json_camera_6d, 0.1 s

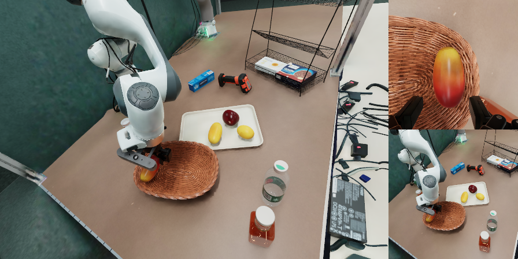R -166 116 673, -15 54 83, -94 -33 5, 68. Camera 635, -21 -65 -73
{"arm": {"position": [-0.166, 0.116, 0.673], "rotation": [-0.306, 0.771, -0.558, -0.941, -0.335, 0.054], "gripper": 0.068}}

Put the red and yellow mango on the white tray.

{"arm": {"position": [-0.173, 0.135, 0.670], "rotation": [-0.297, 0.754, -0.586, -0.936, -0.351, 0.023], "gripper": 0.068}}
